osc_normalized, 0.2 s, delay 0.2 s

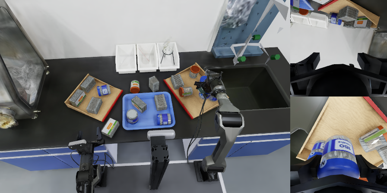R 434 -363 142, 32 -15 -94, 48 88 2, 69. L 183 310 186, 99 7 -10, -9 98 -18, 85. Camera -174 33 1032, 55 -2 -83, -5 -100 -1

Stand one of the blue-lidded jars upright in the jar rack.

[-0.016, 0.001, -0.029, -0.011, 0.002, -0.064, -0.27, 0.000, 0.000, 0.000, 0.000, 0.000, 0.000, -1.00]
